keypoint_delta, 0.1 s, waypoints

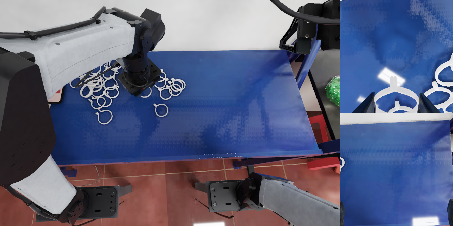R 265 252 232, -2 89 45, 100 1 2, 98. L -66 505 264, 1 100 2, 76 -2 65, 42. Camera 556, 3 94 35, 100 -3 0

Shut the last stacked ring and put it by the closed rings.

R500500500 L513508499465502469529499522
